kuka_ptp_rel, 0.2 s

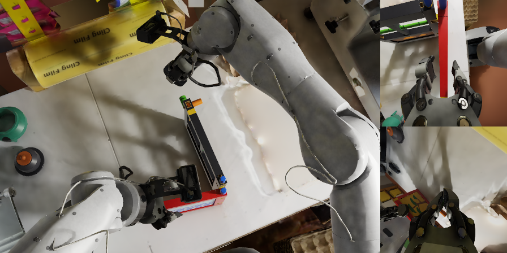R joints 35 -78 -51 -41 71 -21 73, 587 -110 170, 8 49 -87, 53 -75 -38, 0. L joints 117 70 -130 -112 -14 -37 -13, 318 -10 151, -9 -51 -85, -98 18 -1, 39. Camera 200 2 1063, 28 -12 -95, -39 -92 0

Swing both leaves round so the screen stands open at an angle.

R: PTP_REL {A1 1.73, A2 0.44, A3 0.01, A4 -1.57, A5 -0.07, A6 0.32, A7 0.22}
L: GRIP(40.2)
